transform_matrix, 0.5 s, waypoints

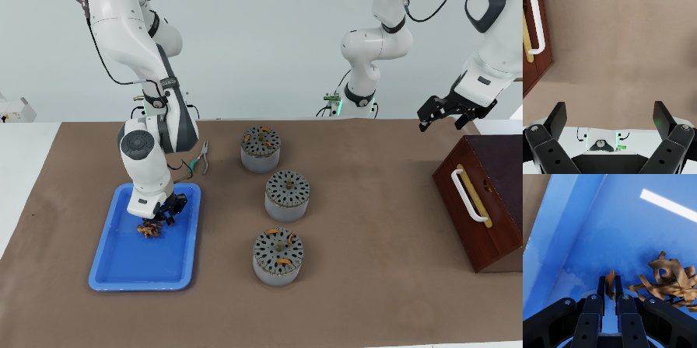R 572 -303 18, -1 -1 -100, 45 -89 0, 12. L 518 393 330, -14 0 -99, 4 -100 0, 88. Camera 1037 -77 865, -59 5 -80, 5 100 3
right matrix: 0.892 0.452 -0.010 0.572 0.452 -0.892 -0.006 -0.303 -0.011 0.001 -1.000 0.018; gripper: 0.012
left matrix: 0.989 0.040 -0.144 0.518 0.040 -0.999 -0.002 0.393 -0.144 -0.004 -0.990 0.330; gripper: 0.088

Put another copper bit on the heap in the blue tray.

right matrix: 0.891 0.453 -0.008 0.569 0.453 -0.891 -0.003 -0.302 -0.008 -0.001 -1.000 0.022; gripper: 0.000
